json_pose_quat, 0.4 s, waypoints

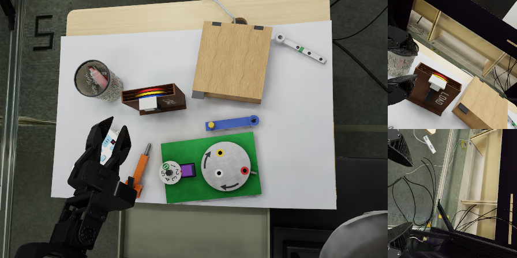R 486 -335 195, 79 22 -57, 27 -96 0, 92. L 221 505 202, 86 -8 -51, -46 -54 -70, 32. Camera 147 216 865, 10 17 -98, 3 -99 -17
{"right": {"position": [0.486, -0.335, 0.195], "rotation": [0.064, -0.878, -0.121, -0.459], "gripper": 0.092}, "left": {"position": [0.221, 0.505, 0.202], "rotation": [0.208, -0.753, 0.433, -0.450], "gripper": 0.032}}

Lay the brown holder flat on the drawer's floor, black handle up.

{"left": {"position": [0.214, 0.485, 0.187], "rotation": [0.148, -0.804, 0.270, -0.508], "gripper": 0.038}}
